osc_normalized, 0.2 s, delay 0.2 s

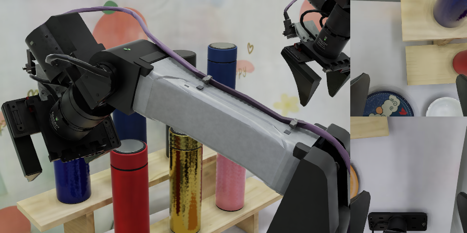R 278 -275 306, 45 -1 -89, 0 -100 1, 87. L 284 305 312, 80 2 -59, 3 -100 1, 87. Camera -326 531 631, 76 -54 -36, -58 -81 0

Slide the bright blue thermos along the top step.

[0.000, 0.000, 0.000, 0.000, 0.000, 0.000, -1.00, 0.030, -0.119, 0.041, 0.024, -0.229, 0.034, -1.00]
